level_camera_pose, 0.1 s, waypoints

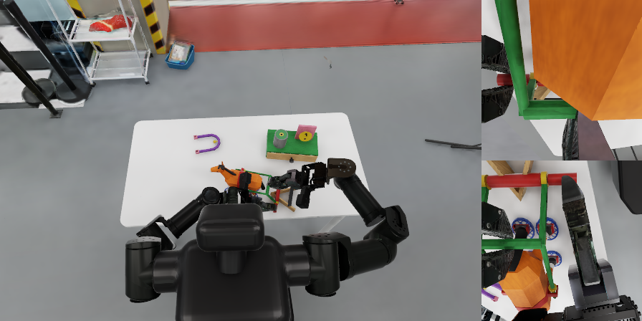R 135 1160 501, -69 71 14, -69 -71 15, 14. L 156 1240 413, 73 68 7, 68 -72 -15, 16. Camera 1280, 0 88 47, 100 0 0
R534790375431571514431429515014 L539810353573568507568428485016

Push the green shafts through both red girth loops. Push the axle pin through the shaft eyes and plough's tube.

R534790375432572514430430515000 L539810354573568506568429485000
